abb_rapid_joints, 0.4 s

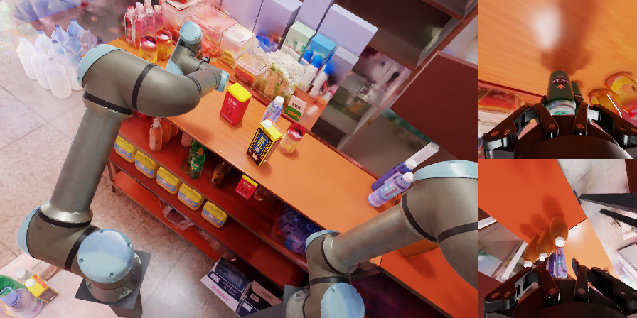R joints 7 -85 94 -88 -62 -112, 319 -744 1073, 44 23 -87, -46 89 0, 56. L joints 80 -43 70 -152 -85 -8, 905 307 904, 57 0 -82, -1 100 -1, 65. Camera -169 152 1730, 59 -12 -79, 15 -95 26
T_ROB_R: MoveAbsJ [7.2,-85.3,93.5,-87.7,-61.9,-111.8], vmax, fine, tool0;
T_ROB_R: g_MoveTo 56.4;
T_ROB_L: MoveAbsJ [80.1,-43.1,70.2,-152.2,-84.9,-7.9], vmax, fine, tool0;
T_ROB_L: g_MoveTo 65.0;

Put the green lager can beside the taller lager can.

T_ROB_R: g_MoveTo 55.9;
T_ROB_L: MoveAbsJ [80.6,-40.5,69.3,-153.9,-85.2,-7.5], vmax, fine, tool0;
T_ROB_L: g_MoveTo 25.2;
